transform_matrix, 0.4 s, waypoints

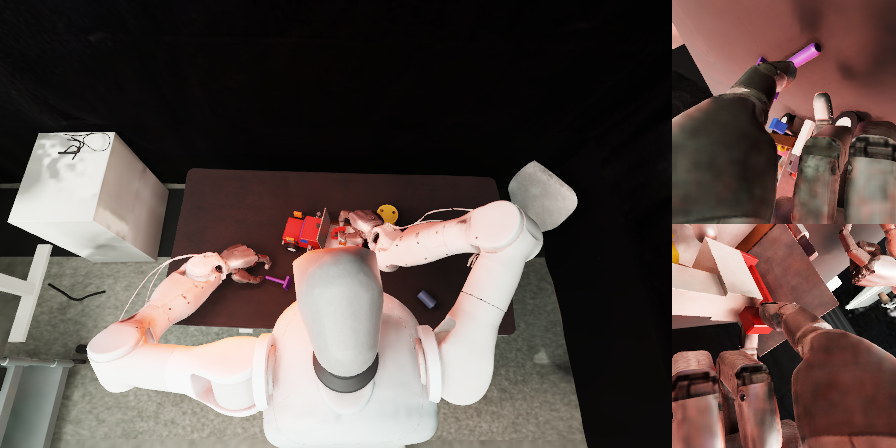R 415 -14 169, 10 54 -83, -98 18 0, 9, tips -46 -85 192, -46 -102 194, -28 -77 96, -8 -81 90, 9 -89 81. L 321 251 43, -16 -41 -90, 92 -39 1, 26, tips -51 76 194, -51 111 195, -29 79 95, -10 81 92, 9 88 82. Camera -14 21 1248, 38 -2 -92, -5 -100 0
right matrix: -0.152 -0.983 0.099 0.415 -0.820 0.181 0.543 -0.014 -0.552 0.001 -0.834 0.169; gripper: 0.009; thumb: -0.046 -0.085 0.192; index: -0.046 -0.102 0.194; middle: -0.028 -0.077 0.096; ring: -0.008 -0.081 0.090; little: 0.009 -0.089 0.081
left matrix: 0.351 0.922 -0.164 0.321 0.826 -0.388 -0.409 0.251 -0.440 0.008 -0.898 0.043; gripper: 0.026; thumb: -0.051 0.076 0.194; index: -0.051 0.111 0.195; middle: -0.029 0.079 0.095; ring: -0.010 0.081 0.092; little: 0.009 0.088 0.082

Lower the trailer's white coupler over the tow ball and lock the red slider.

right matrix: -0.183 -0.972 0.146 0.414 -0.789 0.234 0.568 -0.014 -0.587 -0.011 -0.810 0.167; gripper: 0.000; thumb: -0.047 -0.084 0.192
left matrix: 0.352 0.922 -0.165 0.321 0.827 -0.388 -0.408 0.251 -0.439 0.007 -0.898 0.043; index: -0.051 0.112 0.195
